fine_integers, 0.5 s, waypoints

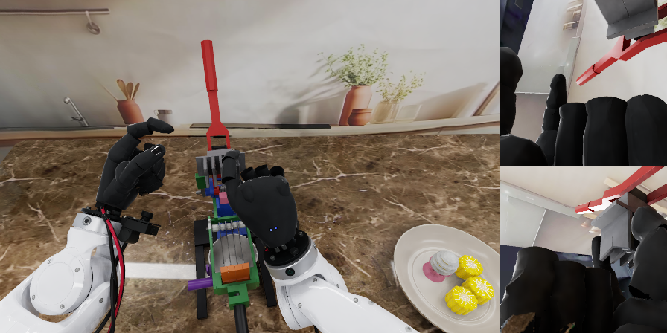R 489 9 274, 74 66 -14, -18 0 -98, 35, tips 0 -124 202, 12 -167 193, -25 -133 94, -8 -135 88, 8 -125 80. L 483 116 336, 6 -67 74, 100 0 -8, 35, tips -14 126 201, -2 168 193, -23 131 94, -13 128 84, 4 124 76. Camera 160 -10 625, 69 0 -73, 0 -100 0
48873,888,27359,-15436,8088,-5386,3486,33,-12419,20176,1176,-16745,19315,-2550,-13331,9392,-792,-13538,8786,814,-12482,7979,48299,11620,33604,5195,6340,-15223,3533,-1372,12562,20132,-174,16750,19318,-2275,13073,9409,-1310,12836,8444,442,12365,7590

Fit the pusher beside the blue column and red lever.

48927,746,26564,-14961,7467,-6099,0,-31,-12411,20197,1161,-16776,19330,-2550,-13331,9392,-792,-13539,8786,827,-12472,7993,48295,11624,33615,5202,6339,-15242,3780,-1321,12591,20119,-145,16704,19294,-2275,13073,9409,-1311,12837,8443,442,12365,7589
